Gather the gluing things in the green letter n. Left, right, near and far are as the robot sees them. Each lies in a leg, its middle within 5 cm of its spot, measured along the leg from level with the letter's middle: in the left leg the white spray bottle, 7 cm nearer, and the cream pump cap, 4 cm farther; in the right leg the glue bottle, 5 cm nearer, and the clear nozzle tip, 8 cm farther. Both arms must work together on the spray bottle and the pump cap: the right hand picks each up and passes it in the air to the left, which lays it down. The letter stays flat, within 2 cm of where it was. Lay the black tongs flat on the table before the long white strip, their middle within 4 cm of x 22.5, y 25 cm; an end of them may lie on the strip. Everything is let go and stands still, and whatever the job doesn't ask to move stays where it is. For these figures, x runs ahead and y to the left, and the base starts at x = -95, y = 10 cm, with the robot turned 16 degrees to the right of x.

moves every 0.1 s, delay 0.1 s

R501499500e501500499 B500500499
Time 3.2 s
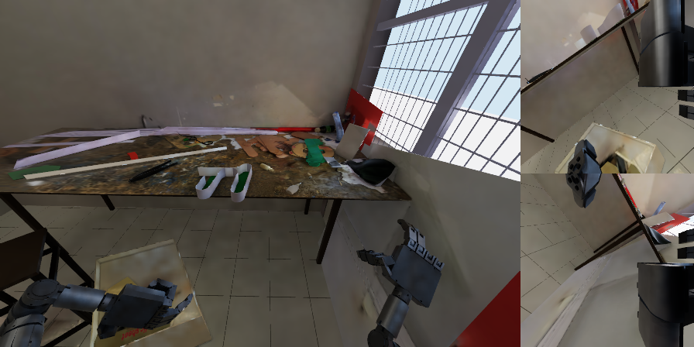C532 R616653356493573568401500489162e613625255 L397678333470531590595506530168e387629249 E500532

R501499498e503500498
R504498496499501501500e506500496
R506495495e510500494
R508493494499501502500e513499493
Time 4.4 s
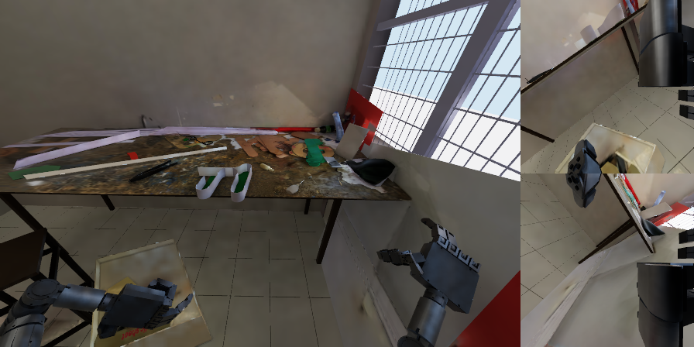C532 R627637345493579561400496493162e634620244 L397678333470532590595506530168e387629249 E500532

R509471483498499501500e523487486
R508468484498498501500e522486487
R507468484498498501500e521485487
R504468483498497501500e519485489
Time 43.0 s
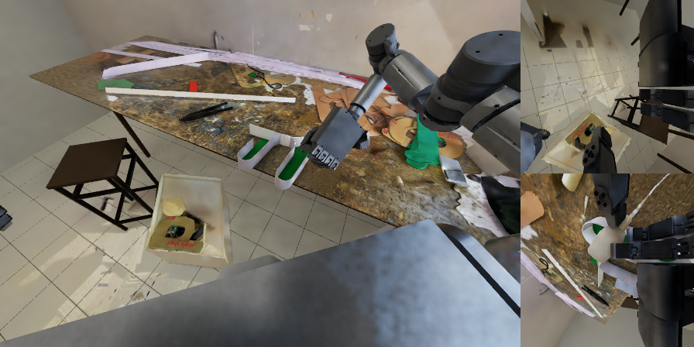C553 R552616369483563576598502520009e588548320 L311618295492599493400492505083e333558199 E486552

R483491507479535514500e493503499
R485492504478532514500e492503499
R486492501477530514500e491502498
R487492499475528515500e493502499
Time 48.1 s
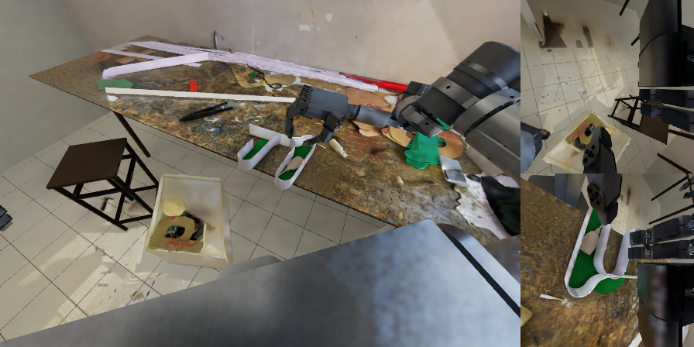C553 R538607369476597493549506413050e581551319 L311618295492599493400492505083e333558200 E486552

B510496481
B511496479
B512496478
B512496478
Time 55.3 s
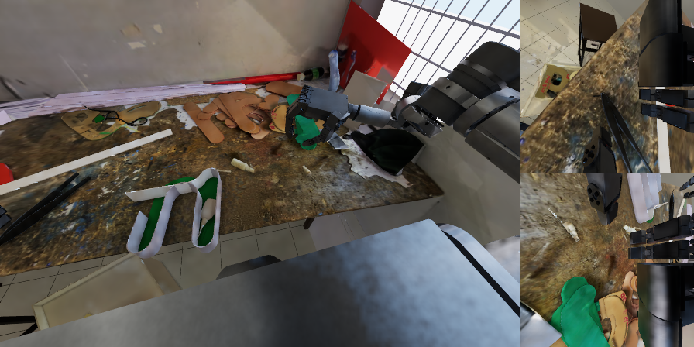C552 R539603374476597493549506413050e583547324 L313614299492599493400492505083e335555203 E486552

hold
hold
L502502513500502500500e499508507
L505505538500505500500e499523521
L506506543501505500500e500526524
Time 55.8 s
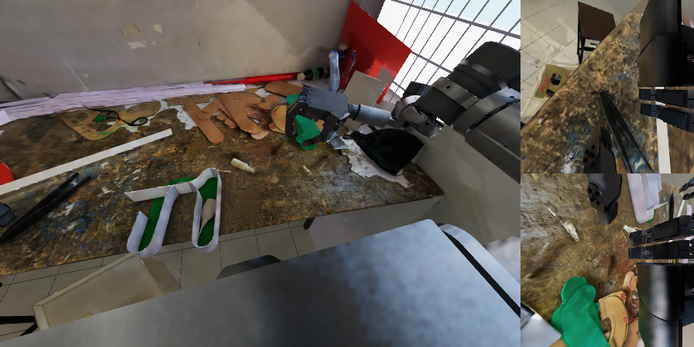C552 R539603374476597493549506413050e583547324 L313615306491599492401492508083e335557206 E486552

L505503522e501513513
L502501504
hold
hold
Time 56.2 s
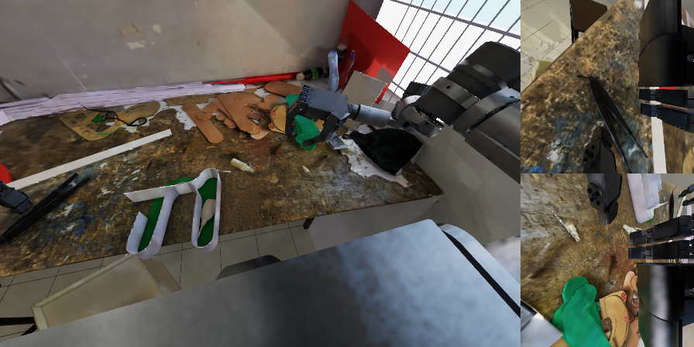C552 R539603374476597493549506413050e583547324 L315617312492599494401492510083e335563211 E486552

hold
L498509501e501505503
L494531502500497499500e503518510
L494547501499495500500e506527514
L499540500e506523511
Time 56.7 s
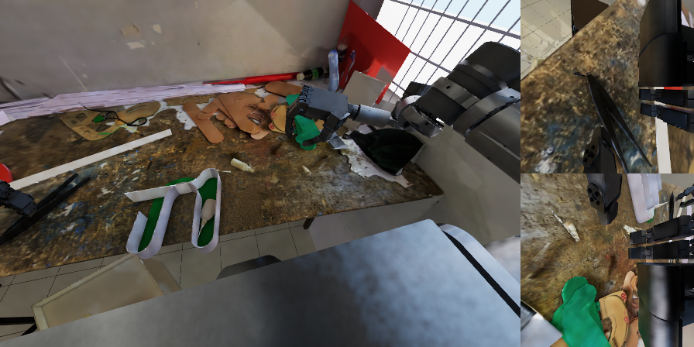C552 R539603374476597493549506413050e583547324 L312627313491599494401492506083e336567213 E486552

L502518499e503509504
L500504498
hold
hold
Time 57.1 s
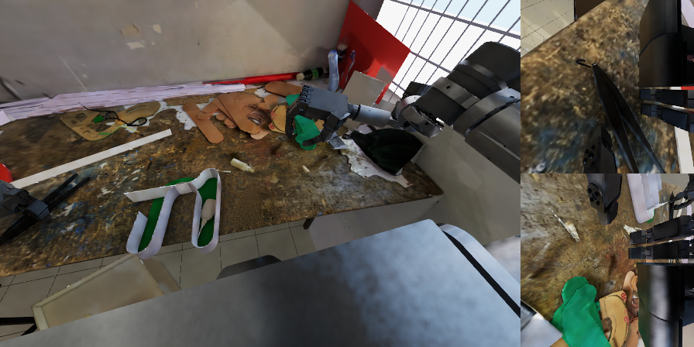C552 R539603374476597493549506413050e583547324 L313632313492599493401492506083e337572215 E486552

hold
L501503501
L501506501
L500504500500500500486
L499502500500500500486
L497501500500500500484
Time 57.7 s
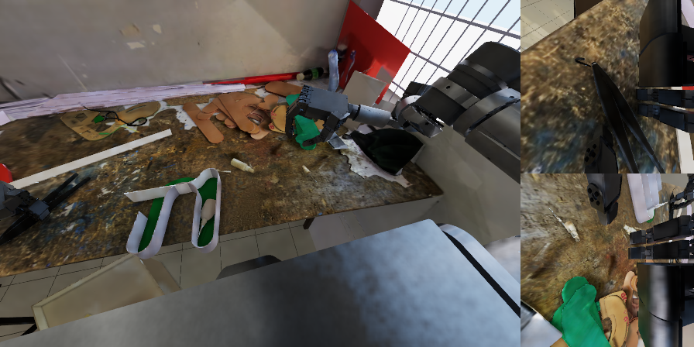C552 R539603374476597493549506413050e583547324 L312634313491599493401492506070e337572215 E486552

L497501500500500500487
L499500500500500500460
L500500500500500500460
L500500500500500500485
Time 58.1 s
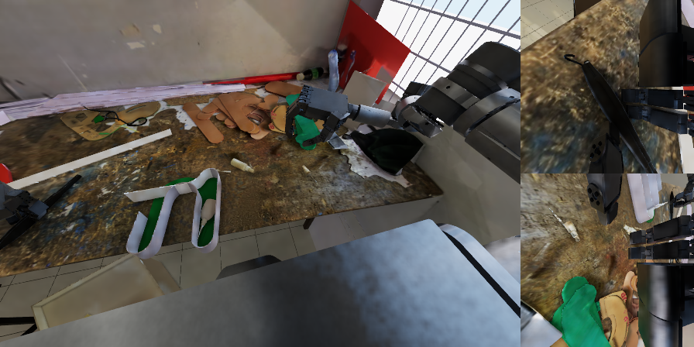C552 R539603374476597493549506413050e583547324 L312634313491599493401492506029e337573215 E486552

L500500500500500500493
hold
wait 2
L500493500500500500506
L500488500
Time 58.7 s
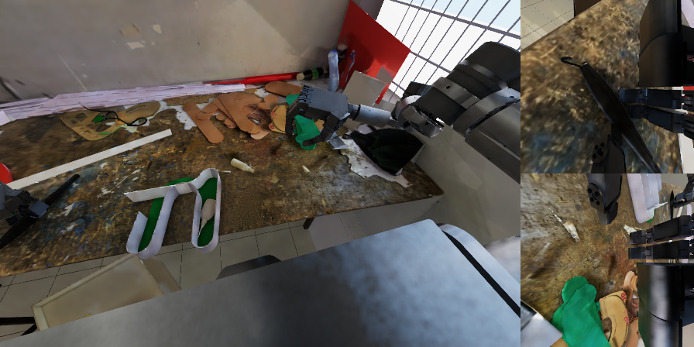C552 R539603374476597493549506413050e583547324 L312634312492599492400493506022e337572215 E486552

L500486500
L500485500
L500486500
L499487501
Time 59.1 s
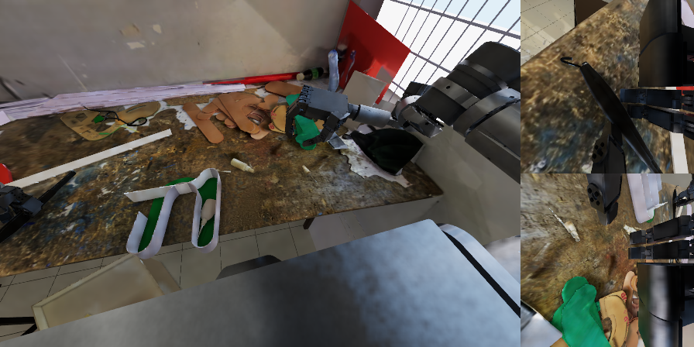C552 R539603374476597493549506413050e583547324 L312628312492599492400492506022e336569214 E486552

L499486501
L500485500
L500485500
L499486500
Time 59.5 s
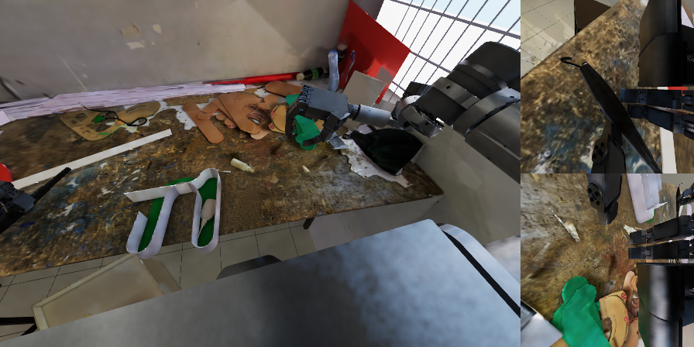C552 R539603374476597493549506413050e583547324 L312622312492599492400492506022e335566213 E486552

L499486500
L500486500
L500492501
L500498501
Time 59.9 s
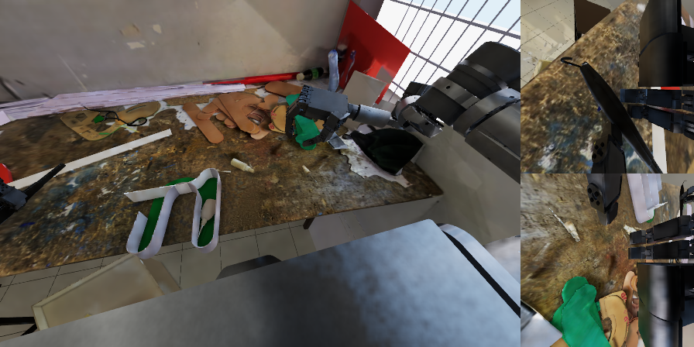C552 R539603374476597493549506413050e583547324 L312617313492599492400492506022e335564213 E486552

hold
hold
L501500504500501499500e500500501
L505503514500504499500e501504506
L510508527500507499500e502509513
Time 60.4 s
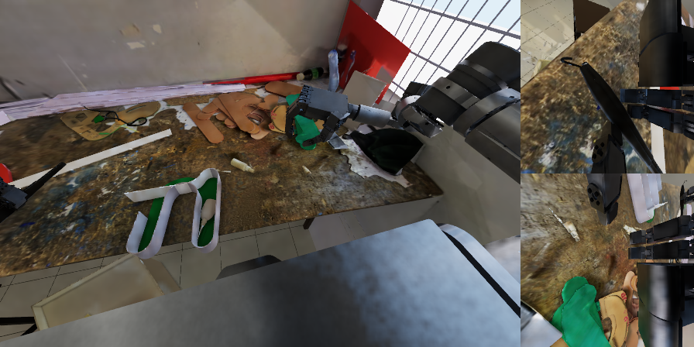C552 R539603374476597493549506413050e583547324 L313617315492599493401493509022e335565214 E486552

L516511538500510498500e504513520
L523511547499514498500e506514524
L529511552499516498500e508514528
L534510554500517498500e510513532
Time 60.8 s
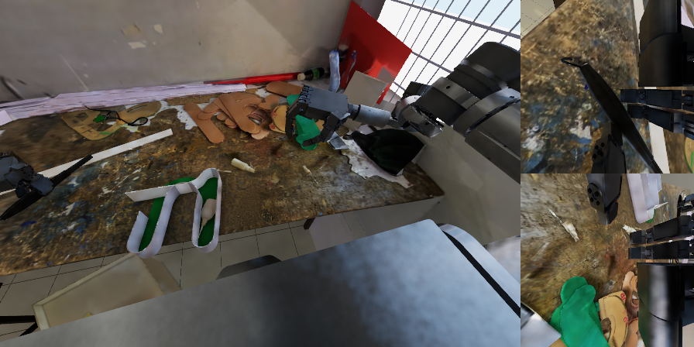C552 R539603374476597493549506413050e583547324 L320622332492599493404495526022e337569222 E486552

L537507552501517500500e512511532
L538505548501516501500e513509531
L537504542501515501500e513506529
L534501535502514501500e512503524
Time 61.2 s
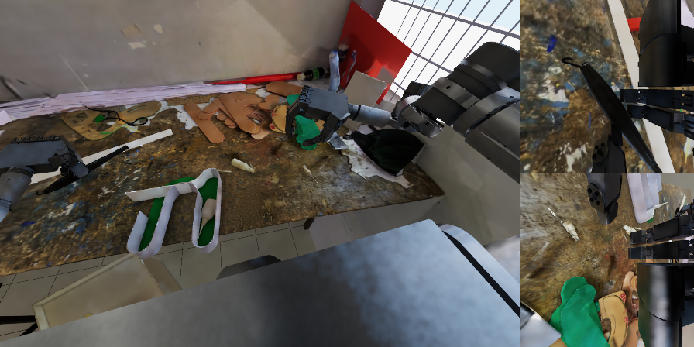C552 R539603374476597493549506413050e583547324 L338625356491600496415494552022e343574236 E486552

L527500525501511501500e510502517
L516500513500506501500e506501510
L505499505e502500504
hold
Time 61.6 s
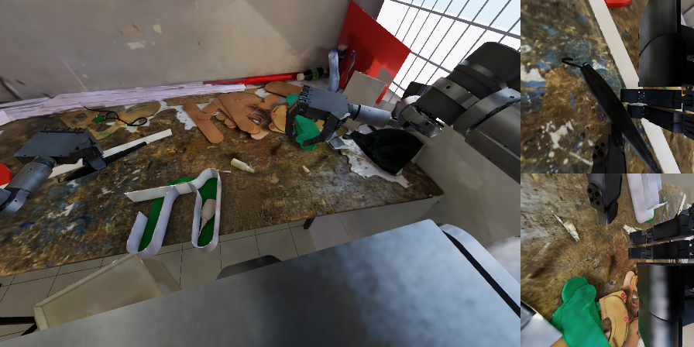C552 R539603374476597493549506413050e583547324 L346626363489599498421492561022e346575242 E486552

hold
hold
hold
L500508501e503507500
L501524502e508517502
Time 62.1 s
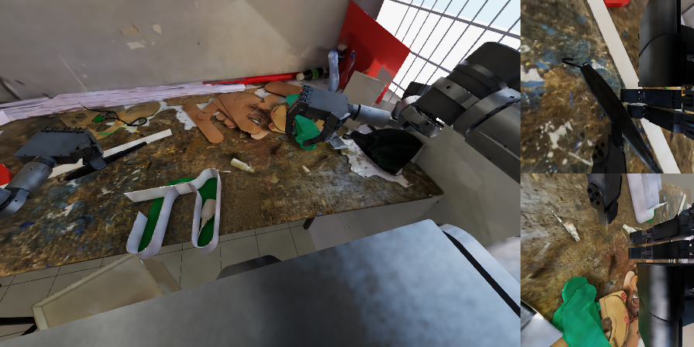C552 R539603374476597493549506413050e583547324 L346626363489599499421492561022e347576242 E486552

L501528501e509518503
L501517498e505509501
L500503499
hold
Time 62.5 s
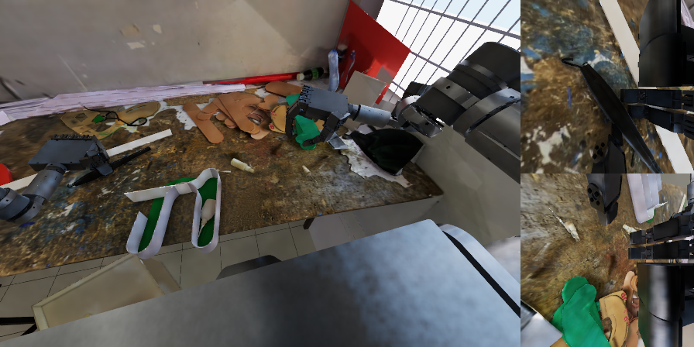C552 R539603374476597493549506413050e583547324 L346634363489599498421492560022e349581243 E486552

hold
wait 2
L501499501501500500539
L502499501501499499539
L501498501500499499536
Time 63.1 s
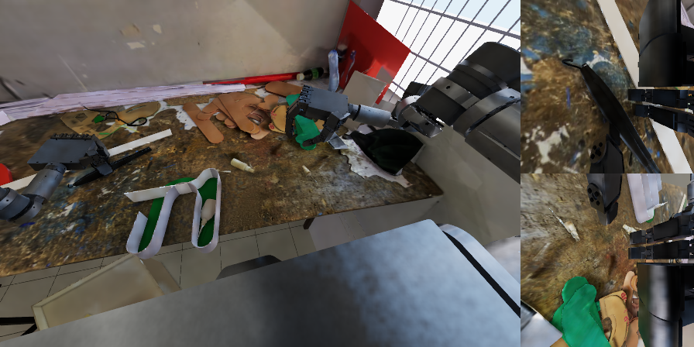C552 R539603374476597493549506413050e583547324 L346634363489599499420492560059e349581243 E486552

L500499500500500500524
L500499500500500500507
hold
L500494500
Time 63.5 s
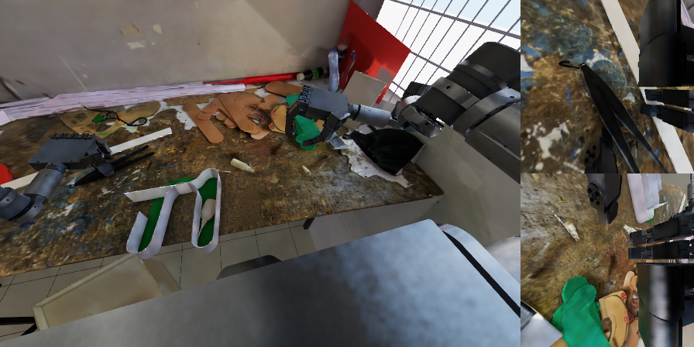C552 R539603374476597493549506413050e583547324 L347633363490599499420493560083e349580243 E486552

L500488500
L501486500
L500485500
L500486500
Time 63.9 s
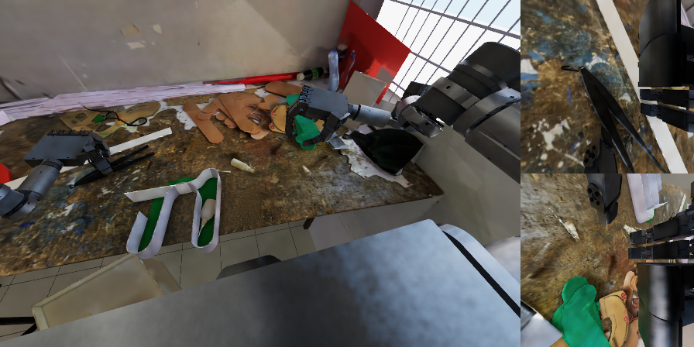C552 R539603374476597493549506413050e583547324 L347628364490600499420493560084e347577243 E486552

L499486500
L499486500
L500486500500500500461
L500485500500500500461
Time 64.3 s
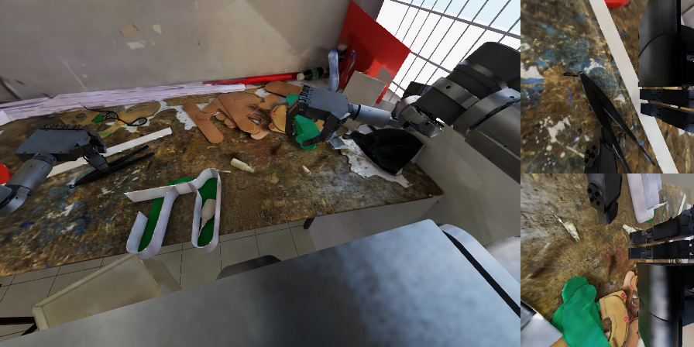C552 R539603374476597493549506413050e583547324 L347622364490600499420493560054e346573243 E486552

L499485500500500500492
L499486500e498499498
L500486500e498501497
L500487500
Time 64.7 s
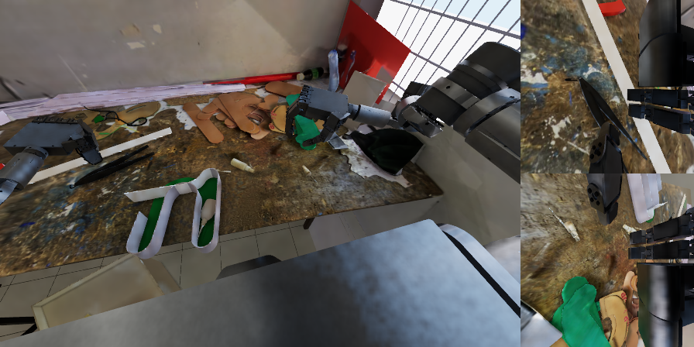C552 R539603374476597493549506413050e583547324 L347616364490599499420493560046e345570242 E486552

L500493500
L500498500
hold
hold
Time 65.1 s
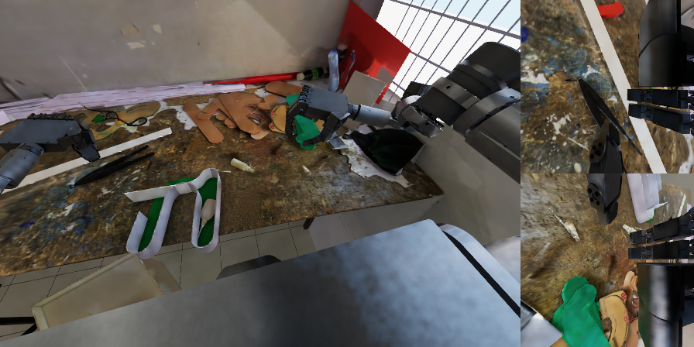C552 R539603374476597493549506413050e582546324 L347614364490600499420493560046e344569242 E486552

hold
R497496501501501501500e498498499
R489487506505503505500e496495498
R479475512509505511500e495493498
R472462516512508516500e493490497
R470452519515512519500e490486495
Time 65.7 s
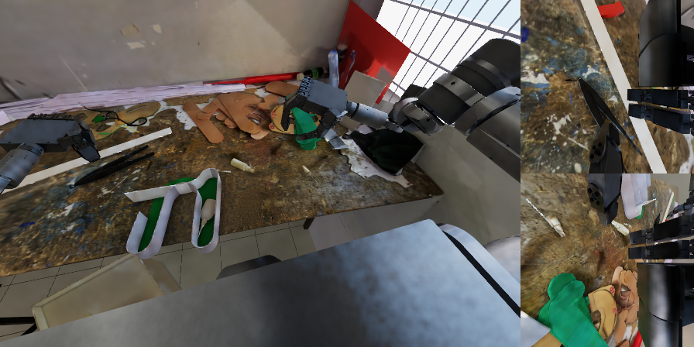C552 R531593378462592508540524411051e580543323 L347614364490600499420493560046e344569242 E486552

R471445520515515520500e489484494
R475440520514518521500e489482493
R480438519512520522500e490481492
R488443516508522521500e490481491
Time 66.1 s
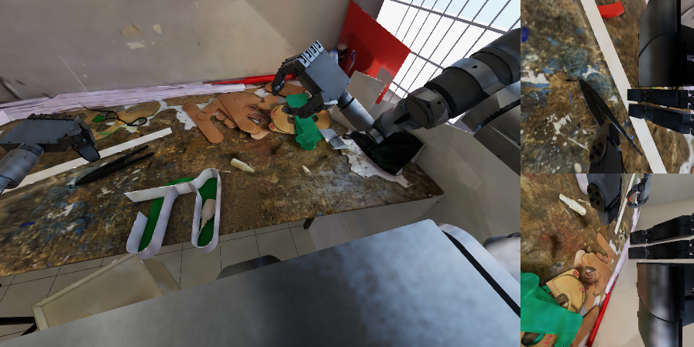C552 R522571387444574537509549413051e576537320 L347614364490600499420493560046e344569242 E486552

R494449513505523519500e491480490
R499458509502521515500e493481490
R502467506499520513500e494482491
R502476502497517511500e495484492
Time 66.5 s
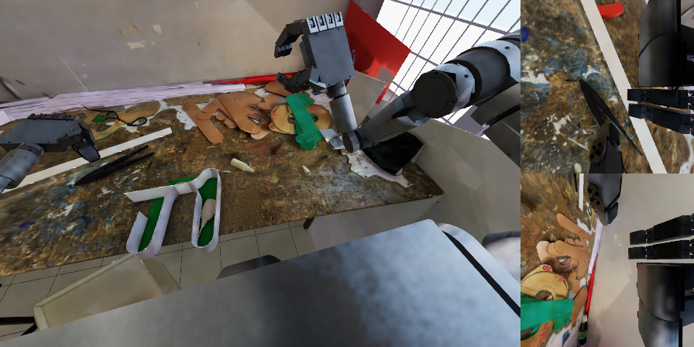C552 R520549393446555564462552423051e573529316 L347614364490600499420493560046e344569242 E486552

R503485499495513508500e496487493
R502490498496510505500e498490494
R501495498498505503500e499495497
Re499498499
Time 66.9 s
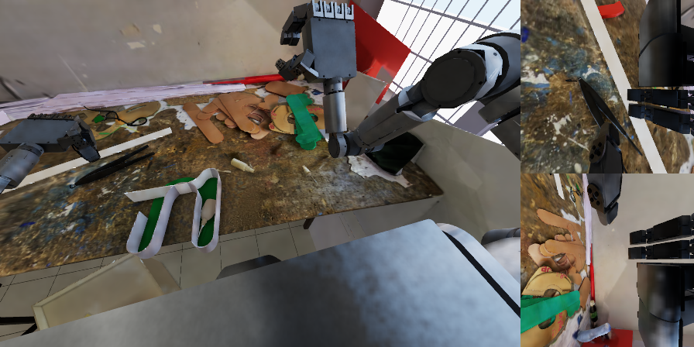C552 R521544392452554569447544428051e571525313 L347614364490600499420493560046e344569242 E486552

hold
hold
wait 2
R500502500499502500500e499500500
R501509501497505502500e497504501
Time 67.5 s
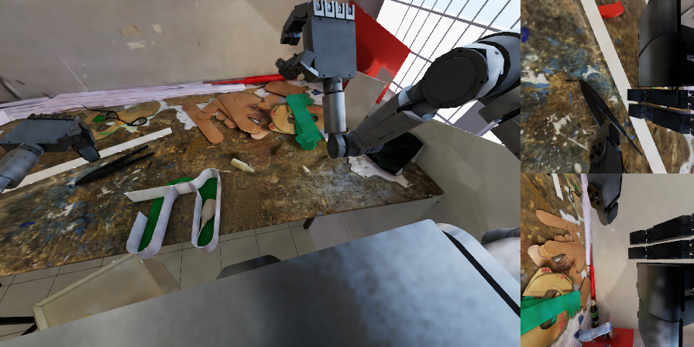C552 R521544392452554569446543428051e571525313 L347614364490600499420493560046e344569242 E486552

R504518502494510504500e495510504
R508529502491515504500e494515505
R512540500487519504500e492519506
R518553496482522503500e492522507
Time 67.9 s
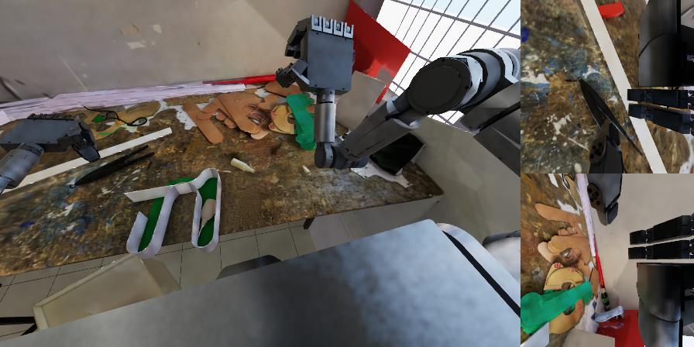C552 R525554393463560571431533436051e569530315 L347614364490600499420493560046e344569242 E486552

R524565488477525501500e492524507
R528574479472526497500e492525506
R529578468468525495500e494526505
R529577457467523494500e495527505
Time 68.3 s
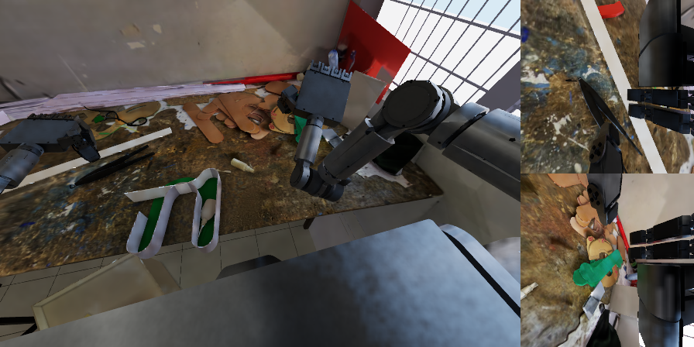C552 R538587384494587548408514463050e565541318 L347614364490600499420493560046e344569242 E486552

R527571448466520493500e495526503
R524561445467517491500e496523502
R518546449472513492500e497521501
R512531459479508494500e498515501
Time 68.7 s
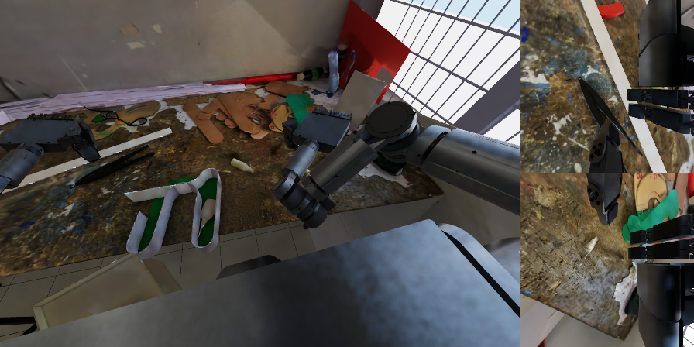C552 R549613362514599501403514482050e564551319 L347614364490600499420493560046e344569242 E486552

R506518475487504497500e499508500
R502506491495502499500e500503500
hold
hold
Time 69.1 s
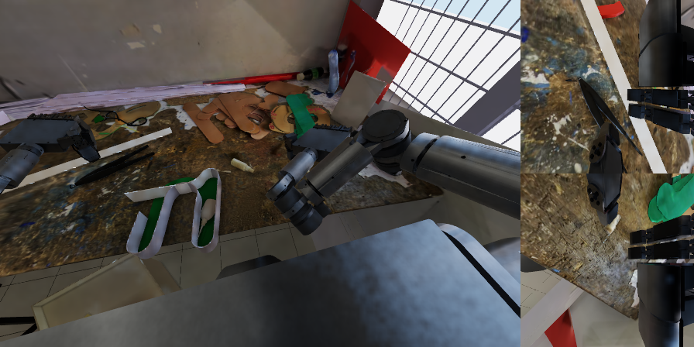C552 R551618355516598489402515485050e563555319 L347614364490600499420493560046e344569242 E486552

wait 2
R500516500e498511498
R501545501e494530494
R501549500e493533492
R500524498e496516495
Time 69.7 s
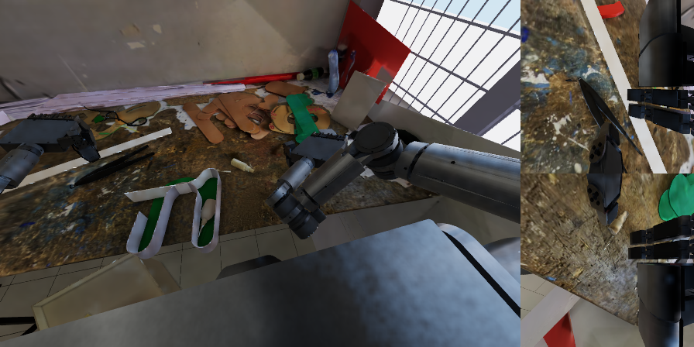C552 R551632355516598488402514485050e562561318 L347614364490600499420493560046e344569242 E486552

R500505499
hold
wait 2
R501503502
R501507504501501501500
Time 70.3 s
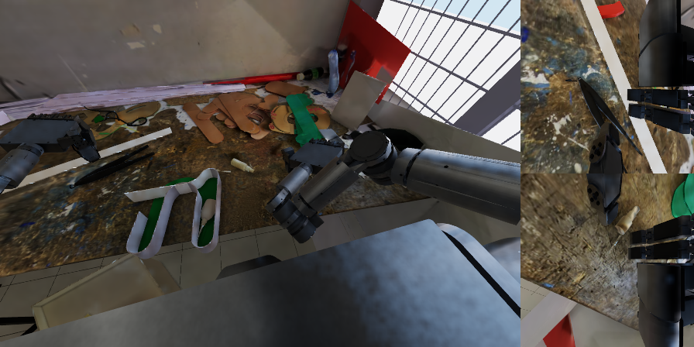C552 R551633355516598489402515485050e561564317 L347614364490600499420493560046e344569242 E486552

R502505502501501501492
R503502500500500500492
R502501500500500500490
R502501501500500500492
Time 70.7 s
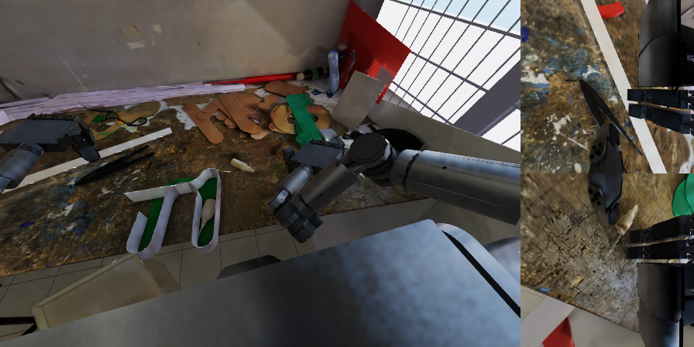C552 R551635356515598490402514486038e562566317 L347614364490600499420493560046e344569242 E486552

R501500501500500500487e504505502
R501500500500500500489e503505502
hold
hold
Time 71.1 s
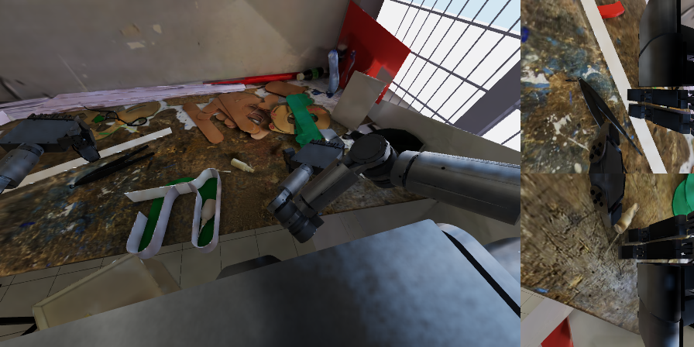C552 R552635356515598490402514485027e562567317 L347614364490600499420493560046e344569242 E486552

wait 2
R500498500500500500488
R500496500500500500488
R500491500
R500487500
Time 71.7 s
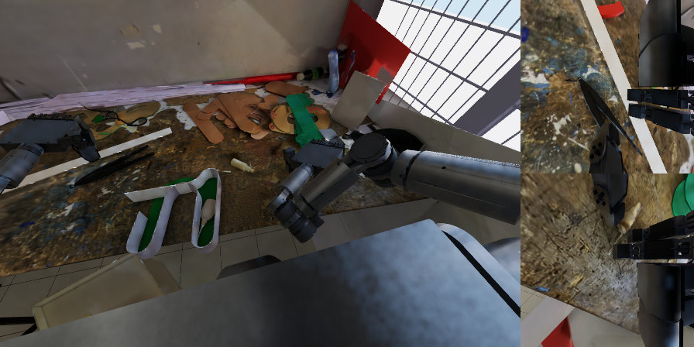C552 R552633356515598490402514485017e563565318 L347614364490600499420493560046e344569242 E486552

R500486501
R500486501
R500486500
R500486500e504496503
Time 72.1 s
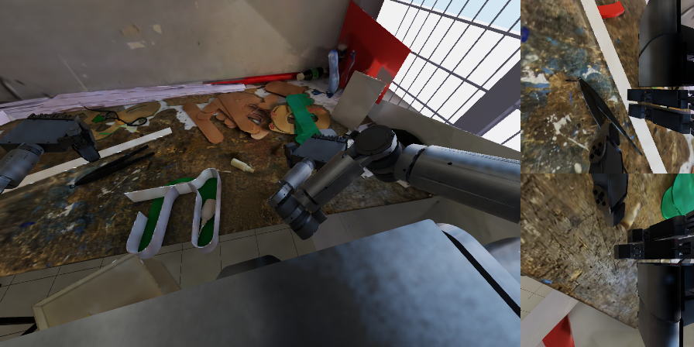C552 R552628356515598490402514485017e563562319 L347614364490600499420493560046e344569242 E486552

R500486500e504497503
R499486500
R499487500
R500486501
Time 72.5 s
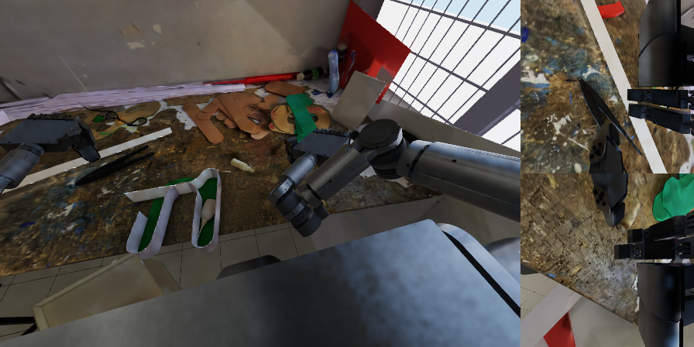C552 R551621356515598490402514485017e565558320 L347614364490600499420493560046e344569242 E486552

R500486501
R500486500
R500486500
R500487500
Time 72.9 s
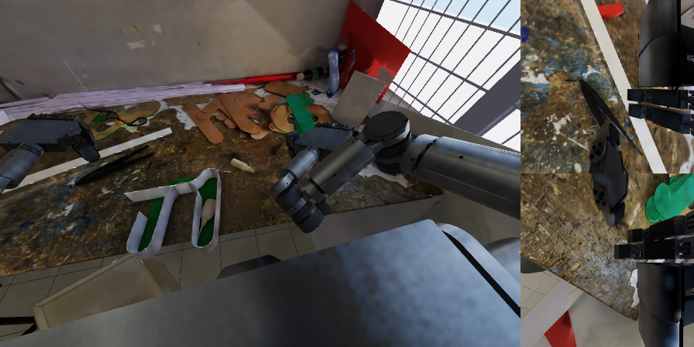C552 R552616356515598490402514485017e566555321 L347614364490600499420493560046e344569242 E486552

R500492500
hold
hold
hold
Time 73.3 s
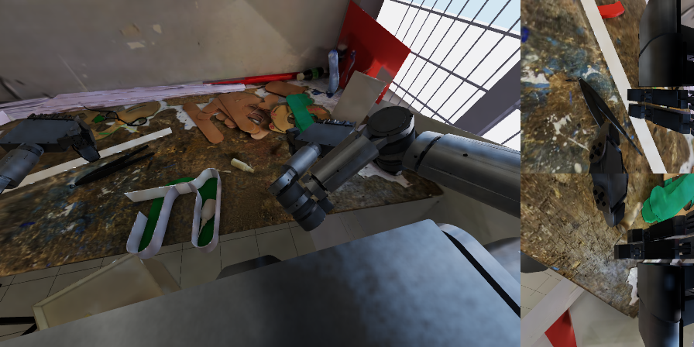C552 R552613356515598490402514485017e566553321 L347614364490600499420493560046e344569242 E486552

R497501502500499501500e500500500
R487504506500496505500e501499501
R474506510501492511500e503498502
R462507513502488515500e506497503
R451505514502485519500e507497504
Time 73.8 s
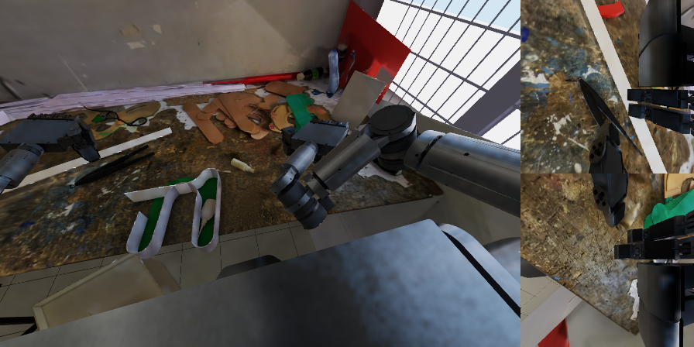C552 R541616360501600492403499474017e568552322 L347614364490600499420493560046e344569242 E486552

R440501511501482522500e509496505
R431495505500479523500e510495505
R425488496500476524500e511494505
R423480486499474525500e512494505
